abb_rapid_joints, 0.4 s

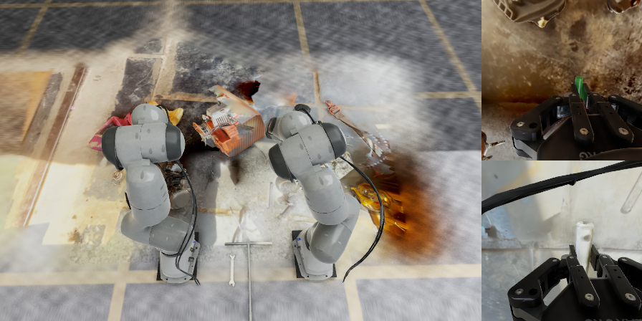R joints -123 -28 134 -136 40 149 -91, 489 -253 31, -1 -1 -100, -94 34 1, 24. L joints -17 20 23 -137 -16 154 117, 489 380 36, -1 1 -100, 100 -9 -1, 11. Camera -193 16 1232, 46 0 -89, -2 -100 -1
T_ROB_R: MoveAbsJ [-123.2,-28.0,133.8,-135.9,40.4,149.2,-91.1], vmax, fine, tool0;
T_ROB_R: g_MoveTo 23.6;
T_ROB_L: MoveAbsJ [-16.6,19.9,23.4,-137.3,-16.3,154.4,116.6], vmax, fine, tool0;
T_ROB_L: g_MoveTo 11.0;

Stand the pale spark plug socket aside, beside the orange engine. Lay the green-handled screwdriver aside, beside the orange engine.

T_ROB_R: MoveAbsJ [-125.0,-29.4,135.9,-135.2,42.4,150.1,-92.7], vmax, fine, tool0;
T_ROB_R: g_MoveTo 0.3;
T_ROB_L: MoveAbsJ [-15.0,22.2,21.6,-136.5,-18.3,156.0,118.1], vmax, fine, tool0;
T_ROB_L: g_MoveTo 0.0;
